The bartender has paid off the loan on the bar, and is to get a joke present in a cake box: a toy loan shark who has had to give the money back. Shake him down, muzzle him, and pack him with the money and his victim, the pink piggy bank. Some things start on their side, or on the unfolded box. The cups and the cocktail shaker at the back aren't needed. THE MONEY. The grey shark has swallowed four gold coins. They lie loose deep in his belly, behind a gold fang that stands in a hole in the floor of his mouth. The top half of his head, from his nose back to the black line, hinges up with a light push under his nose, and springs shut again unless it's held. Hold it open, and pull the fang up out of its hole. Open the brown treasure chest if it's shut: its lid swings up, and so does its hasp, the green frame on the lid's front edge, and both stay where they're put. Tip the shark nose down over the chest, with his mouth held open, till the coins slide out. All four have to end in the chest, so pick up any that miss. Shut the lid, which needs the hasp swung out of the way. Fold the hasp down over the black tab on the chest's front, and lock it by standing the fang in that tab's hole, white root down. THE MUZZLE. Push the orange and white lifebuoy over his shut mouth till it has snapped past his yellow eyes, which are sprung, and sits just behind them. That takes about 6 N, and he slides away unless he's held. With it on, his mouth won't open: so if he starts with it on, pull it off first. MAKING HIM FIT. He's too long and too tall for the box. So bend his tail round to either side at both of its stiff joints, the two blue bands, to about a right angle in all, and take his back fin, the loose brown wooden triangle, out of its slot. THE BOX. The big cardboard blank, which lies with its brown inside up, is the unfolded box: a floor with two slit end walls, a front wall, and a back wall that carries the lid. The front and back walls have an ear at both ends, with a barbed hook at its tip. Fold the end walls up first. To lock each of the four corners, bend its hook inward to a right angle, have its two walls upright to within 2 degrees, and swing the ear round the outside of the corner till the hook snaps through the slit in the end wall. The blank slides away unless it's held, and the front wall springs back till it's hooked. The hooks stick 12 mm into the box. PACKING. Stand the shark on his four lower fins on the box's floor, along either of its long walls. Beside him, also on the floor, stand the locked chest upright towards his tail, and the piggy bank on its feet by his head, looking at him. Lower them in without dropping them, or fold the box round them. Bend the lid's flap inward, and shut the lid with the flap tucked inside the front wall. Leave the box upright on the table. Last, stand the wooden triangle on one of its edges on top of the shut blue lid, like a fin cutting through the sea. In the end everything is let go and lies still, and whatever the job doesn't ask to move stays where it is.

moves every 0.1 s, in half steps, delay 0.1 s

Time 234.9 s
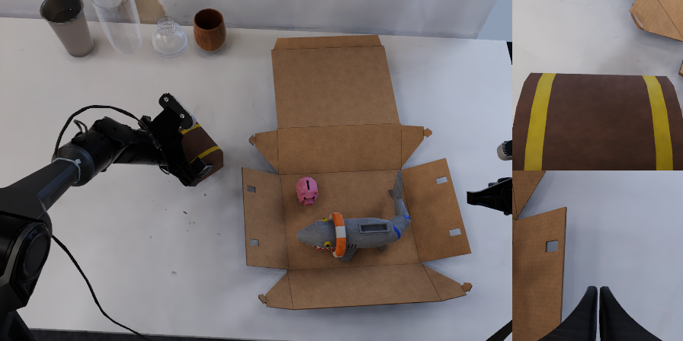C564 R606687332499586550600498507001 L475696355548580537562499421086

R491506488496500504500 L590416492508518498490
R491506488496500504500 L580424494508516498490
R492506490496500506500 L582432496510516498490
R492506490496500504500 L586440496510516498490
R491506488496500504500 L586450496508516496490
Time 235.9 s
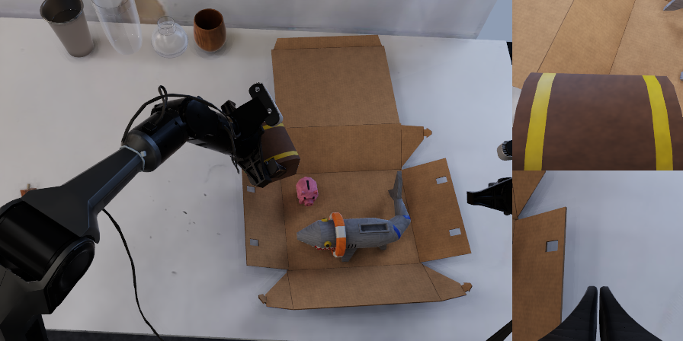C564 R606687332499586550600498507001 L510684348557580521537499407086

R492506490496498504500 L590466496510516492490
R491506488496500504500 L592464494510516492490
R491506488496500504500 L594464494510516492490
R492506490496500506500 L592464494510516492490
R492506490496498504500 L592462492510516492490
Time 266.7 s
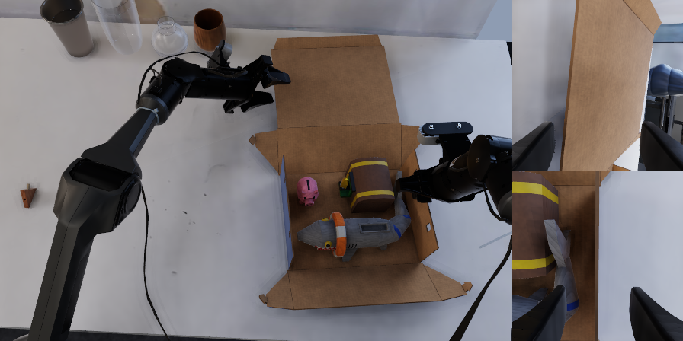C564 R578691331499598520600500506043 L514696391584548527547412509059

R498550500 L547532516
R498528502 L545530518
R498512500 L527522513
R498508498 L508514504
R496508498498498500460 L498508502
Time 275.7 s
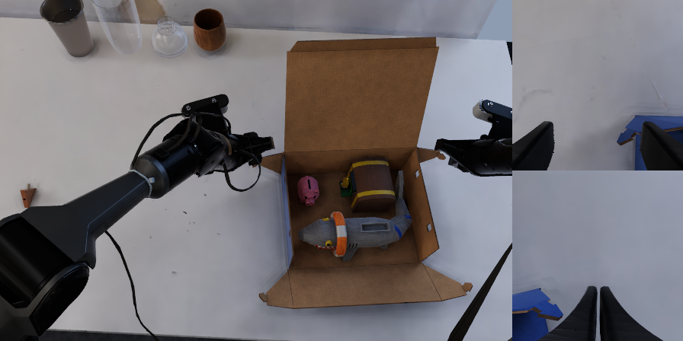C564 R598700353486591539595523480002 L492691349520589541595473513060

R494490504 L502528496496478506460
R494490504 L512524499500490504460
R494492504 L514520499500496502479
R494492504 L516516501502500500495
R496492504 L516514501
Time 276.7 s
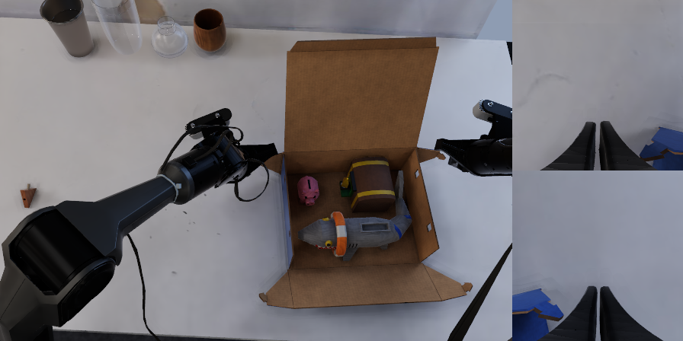C564 R598700353486591539595524480002 L493699348508592539594479529003

R496492502 L514496505506504496500
R498494502 L514496505506504498500
R498494502 L512496503504504498500
R498494502 L512498501504504498500
R498494502 L512498501504506498500
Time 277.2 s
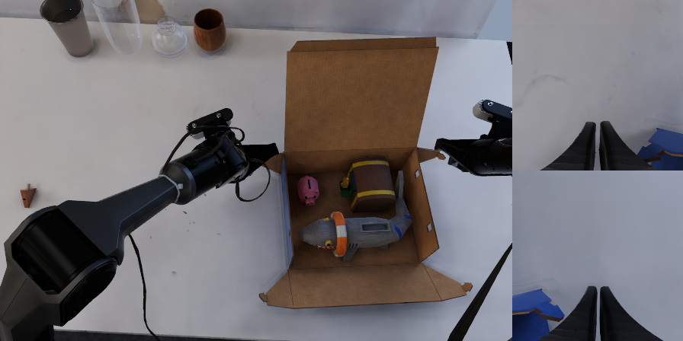C564 R598700353486591540595524480002 L493699348508591540593479529003

R498494502 L510498502504504498500
R498494502 L510498502504504498500
R498494500 L512498501504504498500
R500496500 L510498502504504498500
L510498502504506498500
L512498501504506498500
L512498501504506498500
L510498502
L510498502
L510498502
L510498502
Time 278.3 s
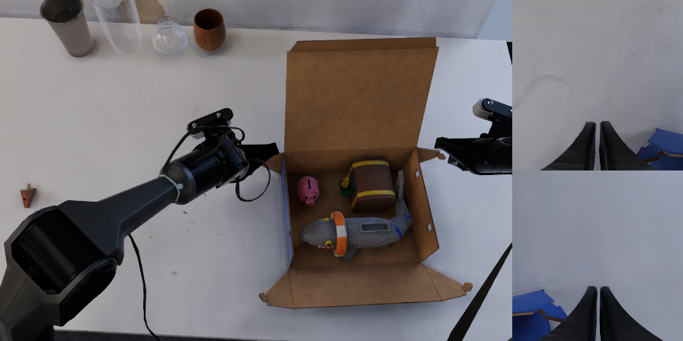C564 R598700353485591540595524480002 L493699348509591540593479529003

L510498502
L508500500
L506500498
L502502496
hold
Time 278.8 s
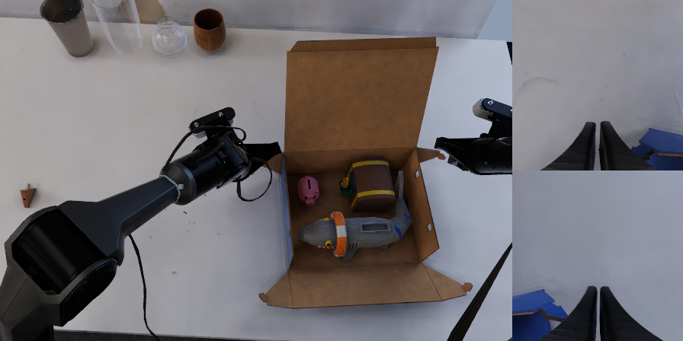C564 R598700353485591540595524480002 L495699349511591541593477527003

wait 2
R486500499 L512500495500500500500
R472500495 L528500495500498500500
R466502492 L534498493
R467508487 L534498493
R471510489 L528498495
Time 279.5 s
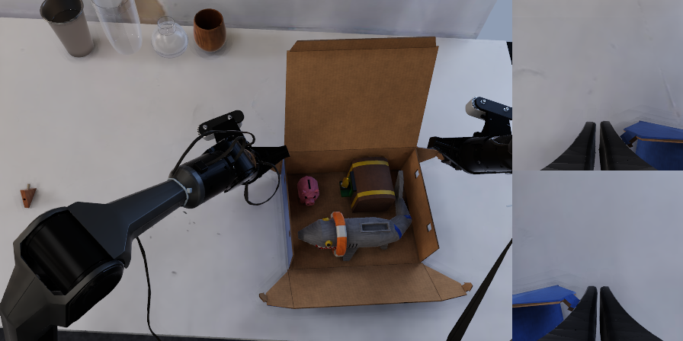C564 R593698353484590540595525482002 L499699347511590541594477526003

R472508493 L530496499
R484508497 L518496501
R496508496 L508498502
R496508496 L506496502
R496508496 L506496502
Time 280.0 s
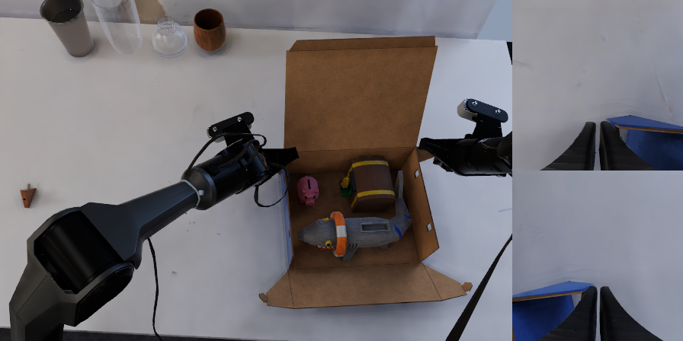C564 R590698352485590540595525480002 L502699347510591541594478527003

R512502495 L492486500
R530496495 L476476497
R522464493500492496500 L484450497502506502500
R512432493502486494500 L496424498502514504500
R490442494504472490540 L514438499504524510540
R474468493505462486540 L528456503505532512540
R466492494505456484540 L536474502507538514540
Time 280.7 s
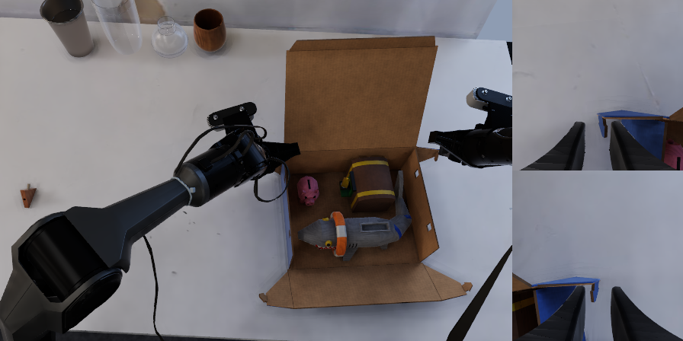C564 R591689352483590541597523490027 L502691347511590542597480516027

R460500494505452482540 L542484500505542516540
R456502492505452484540 L544492496505542518540
R456502490505452484527 L542494496505542518528
R458504490505456486511 L540494496505538516512
R464504490503462488500 L534494499505534512500
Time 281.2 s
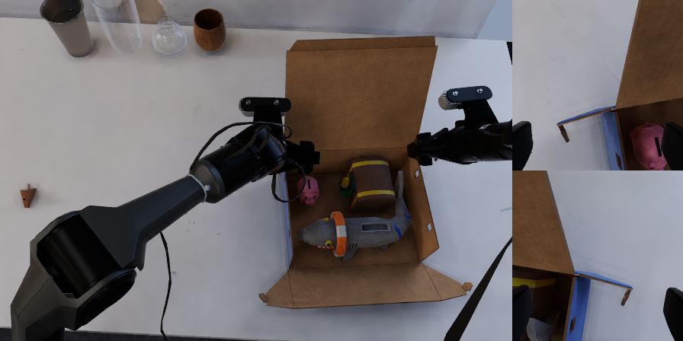C564 R582687352480589541597511524092 L511687348515589543599491486092

R470506491504468490500 L528494499502528510500
R480508491502480494500 L518496499500518506500
R484508491500484496500 L516496497500514506500
R486508493500486496500 L516496497500512506500
R482506493500484494500 L518496497500514506500
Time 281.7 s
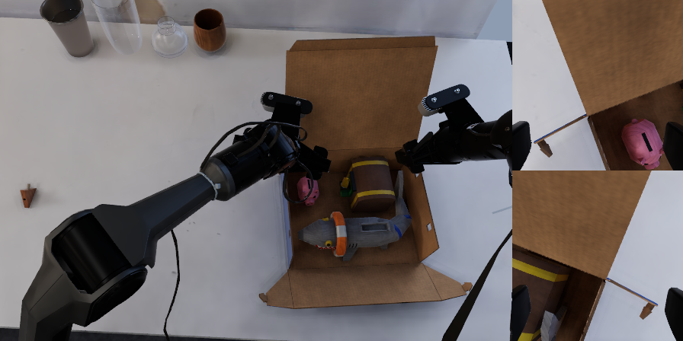C564 R577686352478589540591504542093 L516687348517589543595497468093

R482506493500482494500 L518496497500516506500
R480506493502480494500 L518496497500516506500
R490506492500486496500 L512498495498510504500
R496506494500492496500 L508498496
R498506494 L504498496
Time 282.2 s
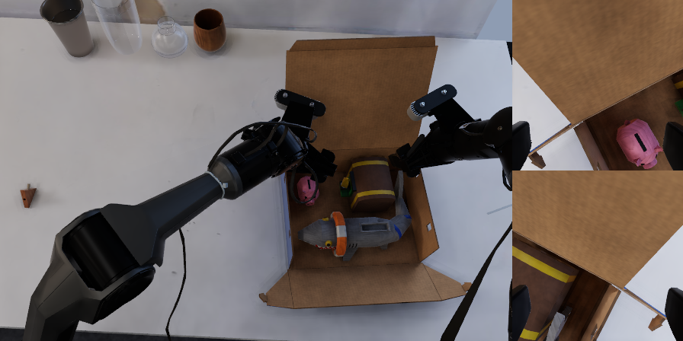C564 R573686352477589539585500552093 L519686348518589543591502458093

R500506494 L502498496
R502508496
R502508496 L502498496
R502508494
R502508494 L502500496
R502508496
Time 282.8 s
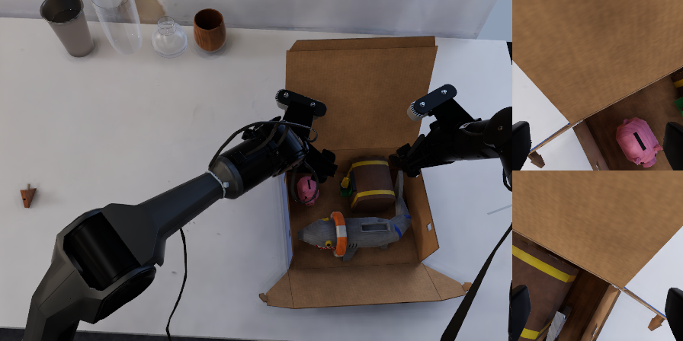C564 R573685351477589539585500552093 L519686348518589542591502458093

R502508494
R502508494
R502510496
R502510496
R502508494
R502508494
R502510496
R502510496
R500508494
R502510494
R502510496
R502510496
R502510494
R502508494
R502510496
R502510496
R498514506498502500500 L500504510
R497520518498506500500 L501508518
R495526528498508500500 L501512526
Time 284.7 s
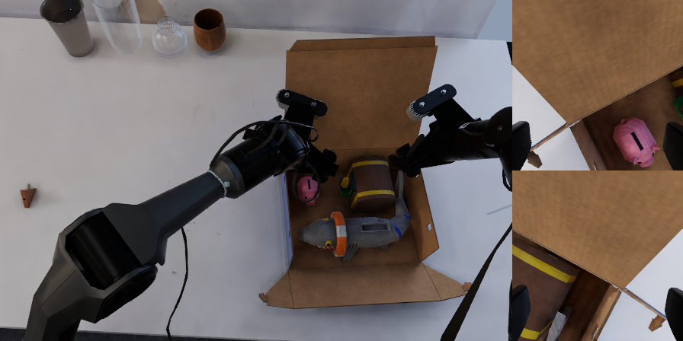C564 R573686352476589539585500553093 L520687348518589541591501458093

R498528536498510500500 L497514530502500500500
R501534528500508498500 L495520524
R507538516 L495526516
R508542508 L498530510
R506550504 L498538508
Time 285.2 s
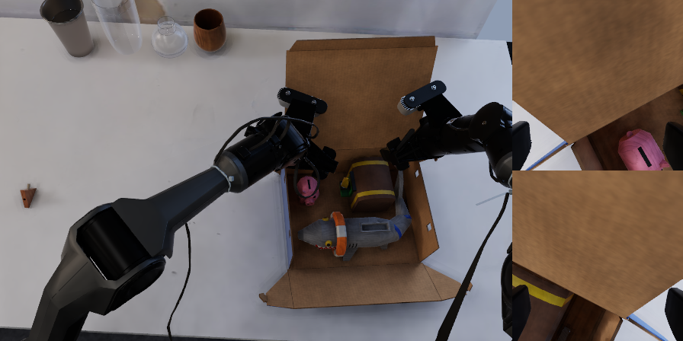C564 R571690356478589540587500549093 L520691351518589541591501458093

R504540500 L496530508
R504528500 L496518508
R514520493498508500476 L486508501502490498477
R520518491498514500476 L478504495502482498477
R522516489498516500489 L476502493502480498488
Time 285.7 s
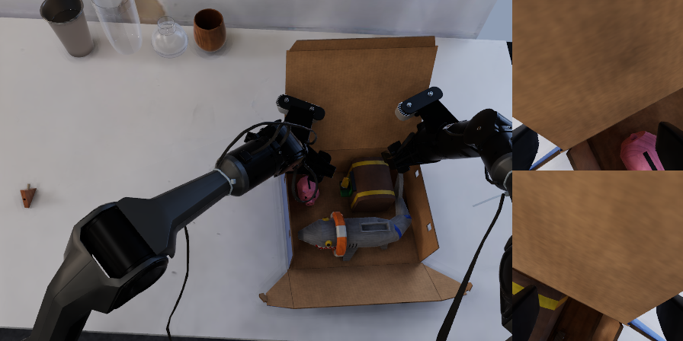C564 R572694356478589539587500549076 L519695351517590541591501460077

R526510489500526500481 L481498489500474498480
R525508487500532500482 L485500487500470498481
R523512487498528498491 L489500484500474500491
R517516483496532500486 L495502480498470500486
R515518481496536500486 L495502478498464500486
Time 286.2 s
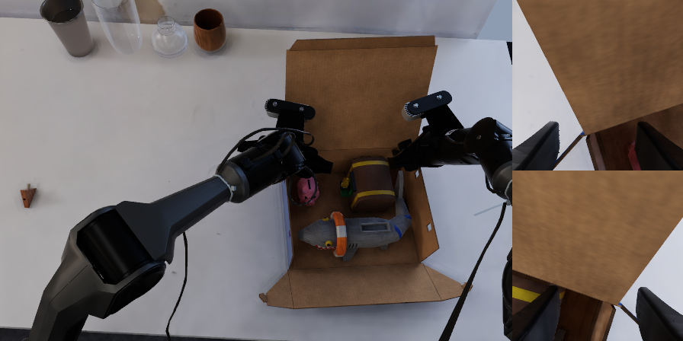C564 R574693355484589543593500536049 L516694351511589545597501476050

R513518481496542500460 L495502480498458498460
R511520481496544500460 L497506484498456498460
R507522484494530500475 L501506488498470498475
R497522484494514502494 L508504490500486498494
R499522486494504500495 L506504492
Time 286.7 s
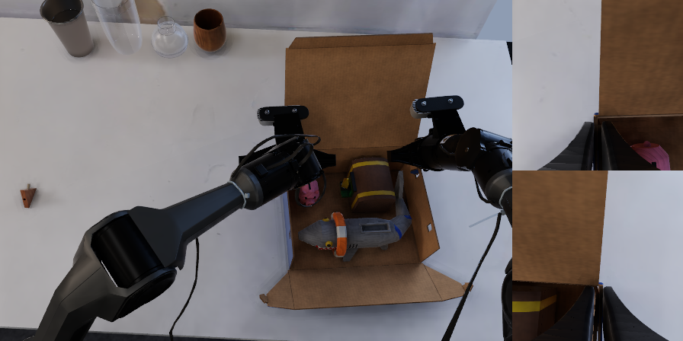C564 R577693354495588546599500511006 L514694349499589546600499503005

R497522486494500500495 L506506492
R497522486494500500495 L506506492
R499522486494500498495 L506504492
R499522486494500498495 L506504492
R499522486494500500495 L506506492
R497522486494500500495 L506506492
R497522486494500500495 L506504492
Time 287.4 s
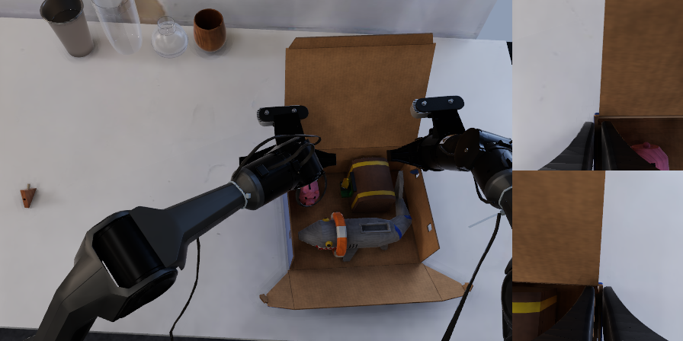C564 R577693354495588546599500510005 L514694349499589546600499505005

R499522486494500498495 L506504492
R499522486494500498495 L506506492
R499522486494500500495 L506504492
R497522486494500500495 L506506492
R497522486494500500495 L506506492
R497522486494500498495 L506504492
R499522486494500498495 L506504492
R499522486494500498495 L506506492
R497522486494498500495 L506506492
R497522486494498500495 L506504492
R497522486494500500495 L506504492
R499522486494498498495 L506504492
R499522486494498498495 L506506492
R499522486494498498495 L506506492
R499522486494498498495 L506504492
R499522486494498498495 L506504492
R497520486494498500495 L504504492
R497520486494498500495 L506504492
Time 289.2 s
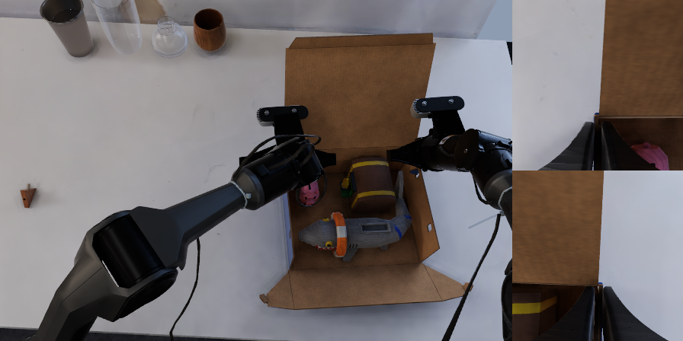C564 R577693354496588547600500509005 L514694349499589546600499505005

R497518488494498500495 L506506492
R499518488494498498495 L504506492
R499520486492498498495 L504504492
R497518488492498500525 L506504492498504504526
R497518488492498500525 L506506492498504504526
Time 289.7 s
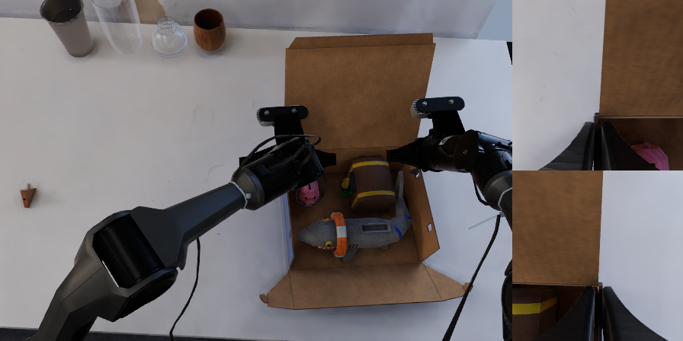C564 R577693353496588547600500509009 L515694349499589546600499505008

R498516490494498500517 L504504494500504502518
hold
R504496506 L494500504
R504494508 L494500504
R504492508 L494500504
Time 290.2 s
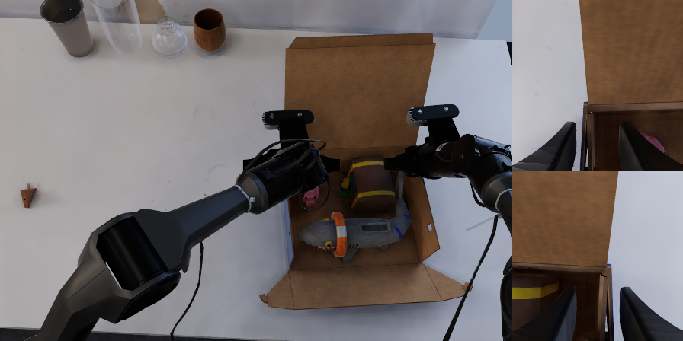C564 R577697350495590543599500511029 L516695347499589545600501502029

R504492510 L494500504
R502492510 L494500504
R502472510 L492480504
R504452510 L492460502504498498500
R504434510 L492442502504498496500
R505420512506502500500 L494428504506498494500
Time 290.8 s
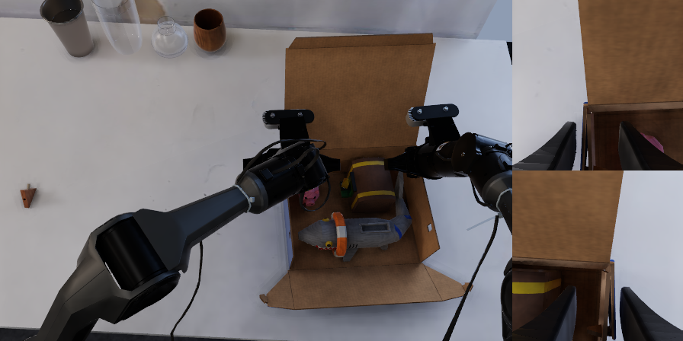C564 R576695350494591541599501512029 L516693347499589546600501501030

R516444489502500498500 L485450477500500496500
R528472463498498496500 L476478447494502498500
R540492446494498494500 L469502425488504503500
R532498459496498496500 L479508443490504500500
R532498457494498496500 L483508443490504498500
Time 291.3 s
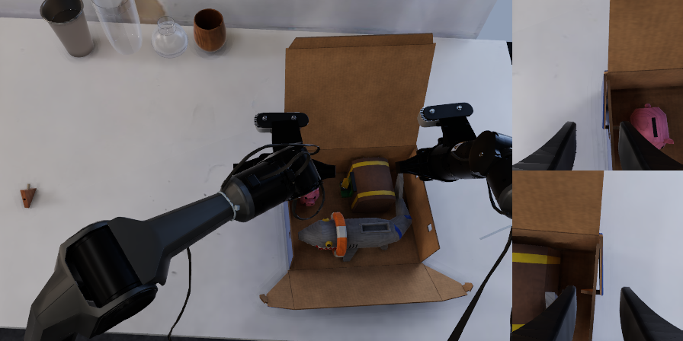C564 R579689344495592539599500514029 L512687339499590543600502499030

R536500450494496496500 L479508437490504498500
R541502440492496494500 L475512425488506499500
R532500457496498496500 L482508445490504498500
R530500457496498496500 L484508445490502498500
R534500450494496496500 L479508437490504498500
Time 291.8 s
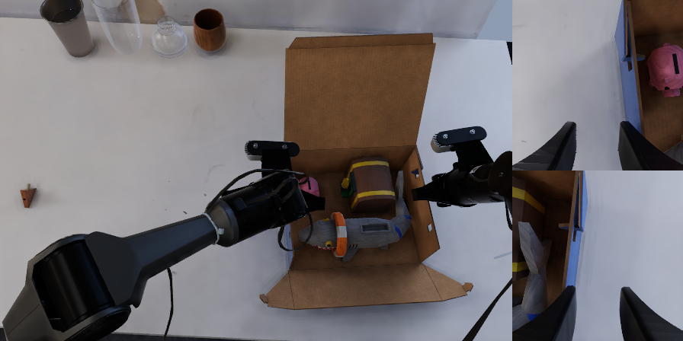C564 R585691332496595532598498518029 L508690326498594535600504495030

R539502438492496496500 L475512423488506501500
R530500455496496496500 L481508443490504498500
R530500455496496496500 L481510443490502498500
R534502450494496496500 L479510435490504498500
R539504440492496494500 L475514423488504501500
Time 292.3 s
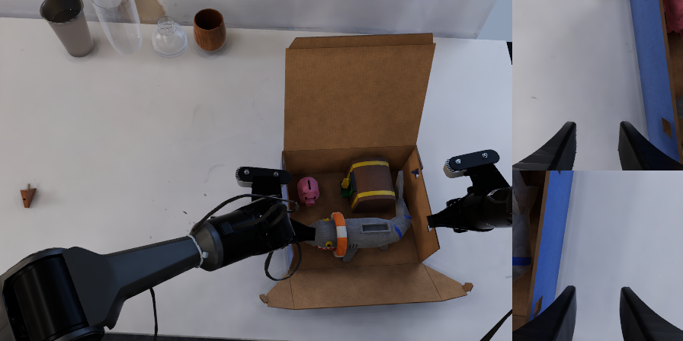C564 R591694320497597526597497522029 L502693311498596527599505489030

R530502455494498496500 L481510443490502498500
R530502455494498494500 L479510443490502498500
R536504448494496494500 L477512437488502499500
R541506436492494494500 L473514423486504501500
R532502453494496494500 L479510441490502500500
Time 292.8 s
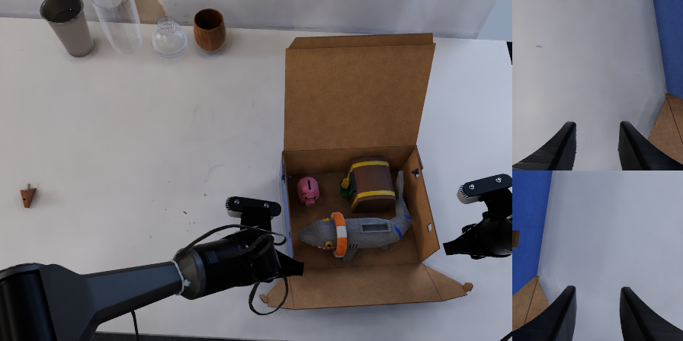C564 R596696309498598521597496525029 L498696299497598520599506485030

R534504448492496494500 L490516452492500500476
R536504446492496494500 L496520462494500498476
R537506442492494494500 L497522466494500498489
R530502453494496494500 L497520472494498498500
R515508471496498496476 L505522484
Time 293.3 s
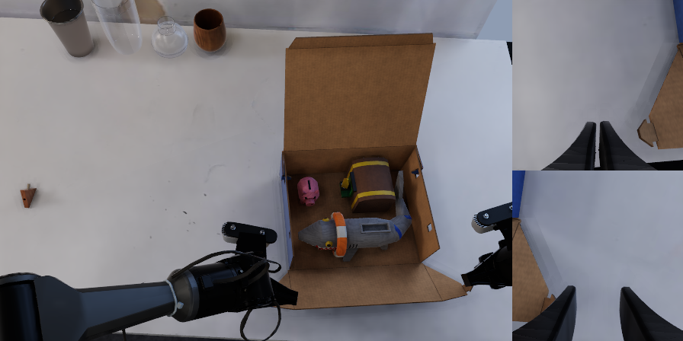C564 R602698298500599514595496529029 L496699289496599514598507481002

R503512486498500498476 L512526493
R500516494500502498490 L514528499
R504510500 L510524500
R506508508 L506514500
R504508510504502496500 L502508500
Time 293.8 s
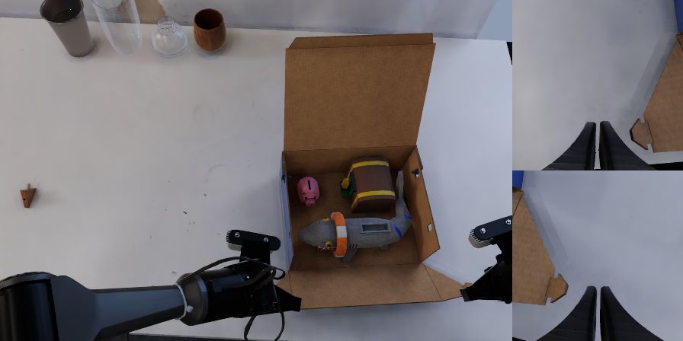C564 R601702293499599511595497531002 L498703287496599513598506482002

R502510510 L502504502
R500512508 L500504502
R500512508 L500504502
R502508508 L500504502
R506504510 L500504502
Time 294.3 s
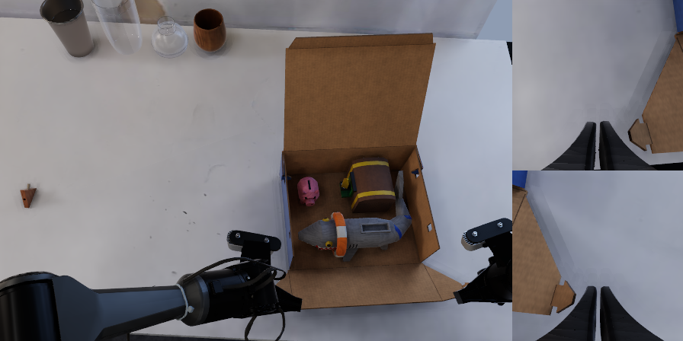C564 R600704293500599511595497532002 L498703287496599513598506482002

R508500510 L500504502
R510498510 L500504502
R510498510
R510498510
R510498510
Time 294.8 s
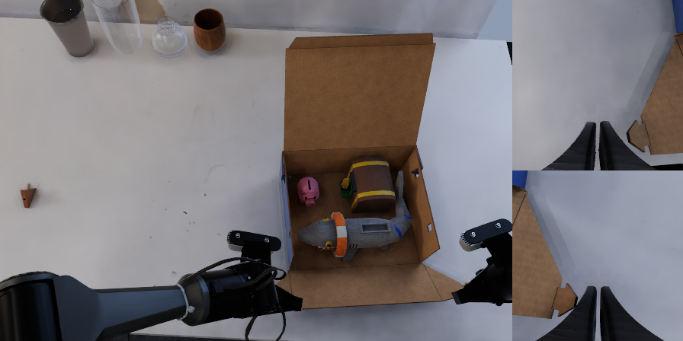C564 R599705293500599511595497532002 L498704287497599513598506482002

R510498510
R510496510
R508496508
R506496508
R506496508
